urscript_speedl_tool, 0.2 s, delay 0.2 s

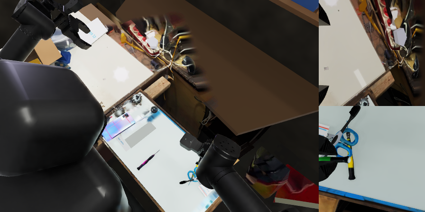R 183 906 214, -2 100 2, 57 0 82, 9. L -317 740 759, 53 84 12, 22 0 -98, 94. Camera 970, 0 87 49, 100 0 0

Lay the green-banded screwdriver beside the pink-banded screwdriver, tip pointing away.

speedl(in_tool([0.044, -0.020, 0.003, 0.01, 0.00, -0.24]), a=5) # right
rq_move(255) # right
speedl(in_tool([0.000, 0.000, 0.000, 0.00, 0.00, 0.00]), a=5) # left
rq_move(0) # left
